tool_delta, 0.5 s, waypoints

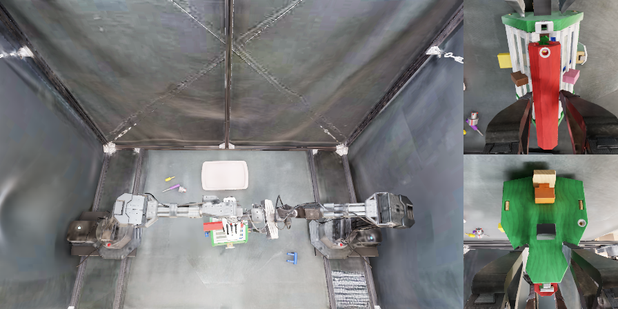R 106 1129 231, -70 71 -7, 10 0 -99, 37. L 12 1076 221, -3 100 0, 11 1 -99, 29. Camera 1243, 2 90 44, 100 -3 0

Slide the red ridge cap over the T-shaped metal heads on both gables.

R500500500500500500501 L516501499500501500471
